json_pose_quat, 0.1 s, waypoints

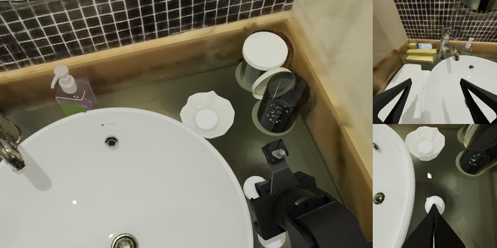R 433 -192 26, 62 7 -78, 4 -100 -5, 0. L 442 241 160, 93 2 -36, 2 -100 0, 99. Camera 315 -12 622, 42 -16 -89, -36 -93 0
{"right": {"position": [0.433, -0.192, 0.026], "rotation": [0.032, -0.944, -0.009, -0.327], "gripper": 0.000}, "left": {"position": [0.442, 0.241, 0.160], "rotation": [0.006, -0.824, -0.007, -0.567], "gripper": 0.099}}

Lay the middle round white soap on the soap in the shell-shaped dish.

{"right": {"position": [0.435, -0.214, 0.037], "rotation": [0.002, -0.943, -0.011, -0.332], "gripper": 0.034}}
